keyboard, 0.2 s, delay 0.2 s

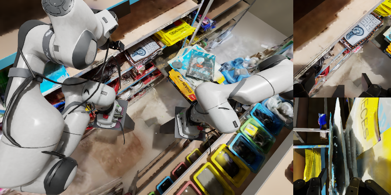R 645 964 495, -19 21 96, 5 98 -21, 45. L -174 471 432, 5 89 45, 99 1 -13, 88. Camera 1167, 1 95 32, 100 -2 0

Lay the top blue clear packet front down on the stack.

R> x1
